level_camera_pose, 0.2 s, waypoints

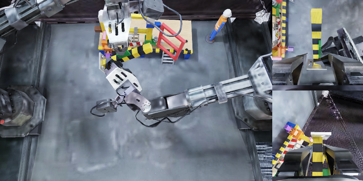R -78 566 278, -53 34 77, -43 -90 10, 20. L -41 491 294, 12 98 -14, 9 -15 -99, 41. Camera 787, 0 95 31, 100 0 0
R481642319447534577457410510020 L490623324512598486509485401041

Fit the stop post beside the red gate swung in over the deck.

R492641317449538578449415508000 L493619325516598489509487401043
